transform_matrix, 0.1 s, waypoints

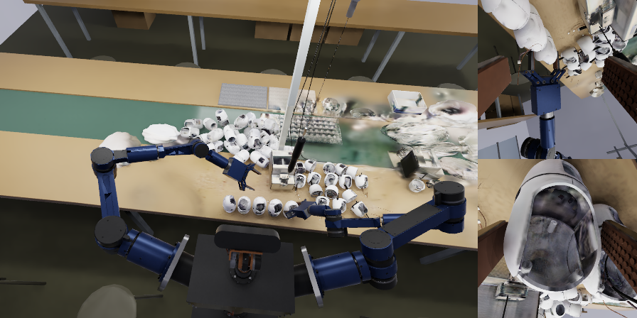R 343 -235 76, 38 32 -87, -64 77 1, 73. L 392 -42 234, -1 -75 -67, 90 -30 32, 73. Camera -183 19 1285, 55 3 -83, 9 -100 3
right matrix: -0.668 -0.643 0.375 0.343 -0.557 0.766 0.322 -0.235 -0.494 0.006 -0.869 0.076; gripper: 0.073
left matrix: 0.438 0.899 -0.010 0.392 0.595 -0.298 -0.747 -0.042 -0.674 0.321 -0.665 0.234; gripper: 0.073

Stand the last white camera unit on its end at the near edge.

right matrix: -0.664 -0.648 0.373 0.339 -0.560 0.762 0.325 -0.239 -0.495 0.007 -0.869 0.086; gripper: 0.075
left matrix: 0.444 0.896 -0.012 0.392 0.591 -0.303 -0.748 -0.042 -0.674 0.325 -0.664 0.234; gripper: 0.075
